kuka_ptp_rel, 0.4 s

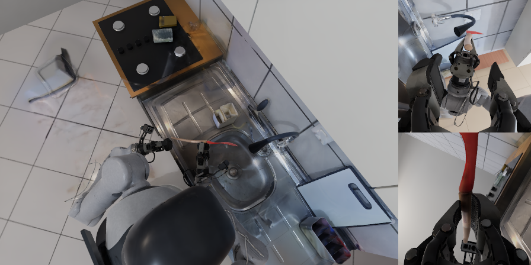R joints -26 -87 -26 -86 23 -24 -55, 304 248 201, 47 81 35, 45 13 -88, 12. L joints 136 -95 -126 -104 -49 -43 -74, 169 344 157, 91 -33 26, -28 -1 96, 55. Camera 153 25 1203, 16 26 -95, 86 -51 0

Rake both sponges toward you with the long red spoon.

R: PTP_REL {A1 -0.02, A2 0.00, A3 -0.02, A4 -0.03, A5 -0.03, A6 0.05, A7 -0.06}
R: GRIP(0.0)
L: PTP_REL {A1 -0.40, A2 -1.88, A3 0.98, A4 -4.49, A5 5.76, A6 2.25, A7 5.56}
L: GRIP(54.6)
